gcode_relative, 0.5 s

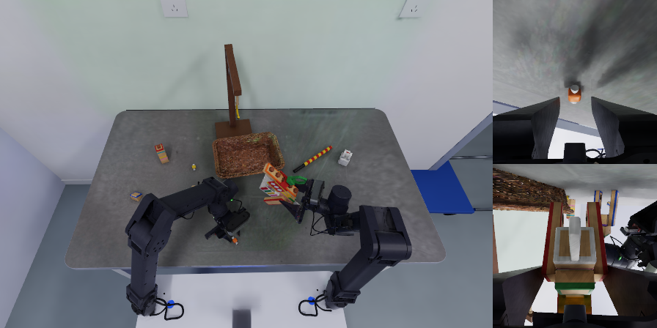R 328 -163 128, 40 91 -5, -91 40 -6, 63. L 208 25 27, -42 -32 -85, 59 -81 1, 33. Camera -92 -8 955, 56 -2 -83, -3 -100 1

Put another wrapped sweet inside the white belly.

T1 G91 G1 X0.0 Y0.0 Z0.0 A0.0 B0.0 C0.0 S21.8
T2 G91 G1 X-2.5 Y-2.3 Z-7.2 A0.2 B-0.1 C-0.1 S0.0
